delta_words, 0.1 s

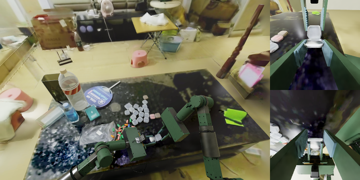R 148 689 310, -40 91 -13, 32 1 -95, 35. L 90 704 290, 85 43 29, 32 0 -95, 34. Base. Camera 757, 0 72 69, 100 0 0

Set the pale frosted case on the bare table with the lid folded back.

R right 1 down 9 tipaway 0 close 2 L right 1 up 3 tipaway 0 close 10 B500500500
